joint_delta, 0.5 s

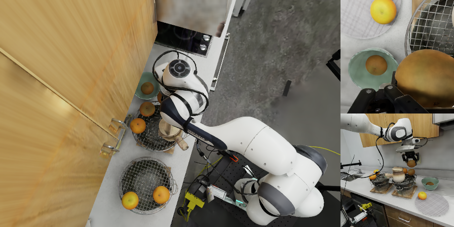R joints 0 1 -5 -109 5 120 -32, 604 -36 492, 15 5 -99, -43 90 -2, 70. Camera 353 220 1510, 18 -20 -96, -76 -65 0

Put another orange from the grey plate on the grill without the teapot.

R536420555489449445705460
